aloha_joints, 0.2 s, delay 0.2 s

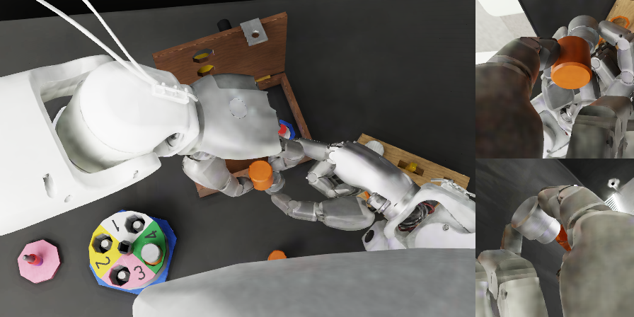R joints 65 -55 -13 105 -59 -37 21, 347 -26 228, -1 95 -31, -100 0 5, 25, tips -46 -81 195, -45 -113 195, -22 -77 97, -3 -81 92, 17 -86 82. L joints 120 -38 -36 107 -98 1 16, 348 -4 282, -15 -13 -98, 47 -88 4, 25, tips -42 85 194, -42 118 194, -17 81 98, 1 83 91, 21 85 83. Camera 196 38 899, 27 -3 -96, -10 -99 0
[2.100, -0.660, -0.626, 1.868, -1.705, 0.017, 0.286, 0.26, -0.042, 0.085, 0.194, -0.042, 0.118, 0.194, -0.017, 0.081, 0.098, 0.001, 0.083, 0.091, 0.021, 0.085, 0.083, 1.143, -0.967, -0.228, 1.839, -1.032, -0.642, 0.360, 0.26, -0.046, -0.081, 0.195, -0.045, -0.113, 0.195, -0.022, -0.077, 0.097, -0.003, -0.081, 0.092, 0.017, -0.086, 0.082]

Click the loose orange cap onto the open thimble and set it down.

[2.081, -0.611, -0.609, 1.821, -1.687, 0.021, 0.289, 0.00, -0.042, 0.085, 0.194, -0.041, 0.118, 0.194, -0.018, 0.081, 0.098, 0.001, 0.083, 0.091, 0.021, 0.085, 0.083, 1.143, -0.967, -0.228, 1.839, -1.032, -0.642, 0.360, 0.00, -0.046, -0.081, 0.195, -0.045, -0.113, 0.195, -0.022, -0.077, 0.097, -0.003, -0.081, 0.091, 0.017, -0.086, 0.082]
